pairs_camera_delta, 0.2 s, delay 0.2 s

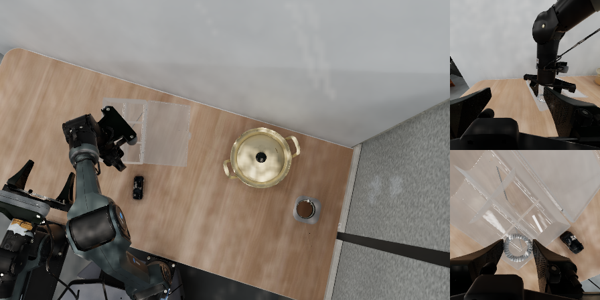R -316 -1 1093, 1 17 98, 66 73 -14, 53. L -429 53 965, 27 -90 34, 96 29 0, 100. Camera 1121, 0 -15 -99

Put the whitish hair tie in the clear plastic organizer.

R: position x=+0 y=+0 z=+0 rotation rx=+0.2 ry=-0.2 rz=-0.4 grip=+15 | L: position x=+0 y=+0 z=+0
